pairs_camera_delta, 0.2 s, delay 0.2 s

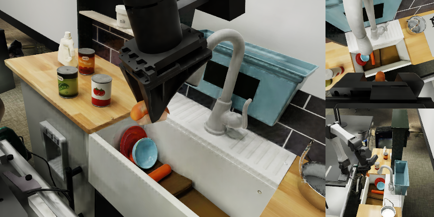R -21 1 352, 21 70 68, 54 50 -68, 25. Camera 442, 15 -84 -52

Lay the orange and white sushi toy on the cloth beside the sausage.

position x=+54 y=+46 z=+5 rotation rx=+1.2 ry=+3.3 rz=-0.6 grip=-25
